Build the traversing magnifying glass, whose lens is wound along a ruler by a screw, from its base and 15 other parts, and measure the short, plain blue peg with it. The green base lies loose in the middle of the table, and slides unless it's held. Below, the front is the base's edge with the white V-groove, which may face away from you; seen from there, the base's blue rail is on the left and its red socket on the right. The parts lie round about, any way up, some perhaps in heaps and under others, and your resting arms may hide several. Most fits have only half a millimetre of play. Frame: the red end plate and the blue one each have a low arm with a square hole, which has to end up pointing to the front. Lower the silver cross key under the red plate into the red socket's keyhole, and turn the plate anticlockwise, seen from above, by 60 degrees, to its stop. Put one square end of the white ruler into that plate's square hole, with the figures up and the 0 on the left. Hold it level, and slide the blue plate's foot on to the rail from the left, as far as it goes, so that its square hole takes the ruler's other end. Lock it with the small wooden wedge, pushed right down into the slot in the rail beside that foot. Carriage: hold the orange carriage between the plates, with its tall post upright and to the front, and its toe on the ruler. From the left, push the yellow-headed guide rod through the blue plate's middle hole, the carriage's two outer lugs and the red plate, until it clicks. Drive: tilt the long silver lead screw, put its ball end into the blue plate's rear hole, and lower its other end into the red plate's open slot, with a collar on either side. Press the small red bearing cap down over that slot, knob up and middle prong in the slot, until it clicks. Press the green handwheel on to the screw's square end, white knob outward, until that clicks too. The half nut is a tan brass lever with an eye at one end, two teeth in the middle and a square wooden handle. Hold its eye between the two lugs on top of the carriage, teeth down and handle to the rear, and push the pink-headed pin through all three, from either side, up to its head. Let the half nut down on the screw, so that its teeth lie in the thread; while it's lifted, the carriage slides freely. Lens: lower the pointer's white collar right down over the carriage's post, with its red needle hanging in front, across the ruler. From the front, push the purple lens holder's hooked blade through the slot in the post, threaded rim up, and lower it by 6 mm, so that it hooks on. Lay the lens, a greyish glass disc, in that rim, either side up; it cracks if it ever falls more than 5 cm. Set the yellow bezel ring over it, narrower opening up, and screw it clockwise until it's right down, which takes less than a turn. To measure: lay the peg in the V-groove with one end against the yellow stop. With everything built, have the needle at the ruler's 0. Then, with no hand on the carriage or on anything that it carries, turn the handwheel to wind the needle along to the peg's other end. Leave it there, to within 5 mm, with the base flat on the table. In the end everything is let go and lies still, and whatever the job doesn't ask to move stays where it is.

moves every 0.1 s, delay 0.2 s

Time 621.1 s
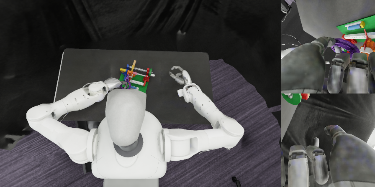C572 R555762373411516543454463419030e611713267 L478779345554583489528494596005e376719286

R503501500 L501503501499500501498
R503501500500501499500 L501503501498500501498
R503501501500501498500 L500502501
R503502501 L500502501499500502498
R503502500501501499500 L500502501
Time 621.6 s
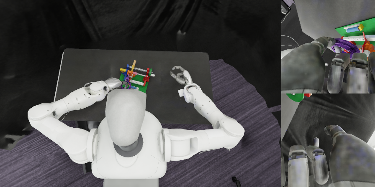C572 R557762374412519545452465420030e612712267 L479781345552584488528497596005e377719287

R503501500501501498500 L500502501499499501498
R502501500 L500502501
R503501501500501498500 L500503501499500501498
R503501501 L500503501498500502498
R503501500500501499500 L501502501
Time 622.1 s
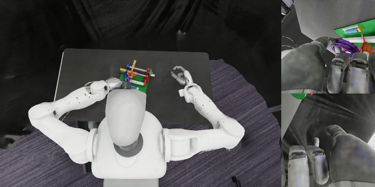C572 R558763374414521546449467420030e612712267 L479782346550586487527499596005e377720288

R503501500501501499500 L501501501
hold
hold
hold
hold
